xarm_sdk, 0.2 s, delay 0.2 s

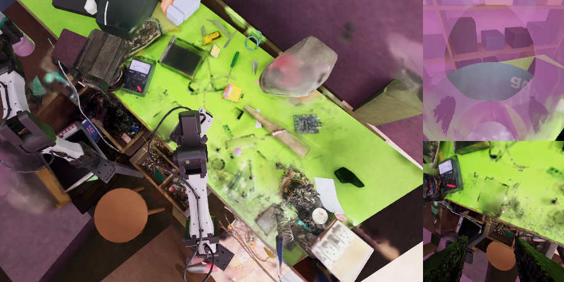R 307 -6 612, 26 42 -87, 10 -91 -40, 53. L 234 779 617, 44 86 -24, 89 -45 2, 81. Camera 198 -189 1506, 15 11 -98, 58 -82 0
right.set_servo_cartesian([307.0, -5.7, 611.9, -155.1, -16.1, -0.7])
right.set_gripper_position(476)
left.set_servo_cartesian([233.5, 778.5, 616.6, 175.7, -76.0, 67.4])
left.set_gripper_position(730)

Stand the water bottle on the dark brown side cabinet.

right.set_servo_cartesian([307.0, -5.7, 611.9, -155.1, -16.2, -0.8])
right.set_gripper_position(471)
left.set_servo_cartesian([226.7, 800.5, 624.0, 175.7, -79.8, 69.4])
left.set_gripper_position(367)
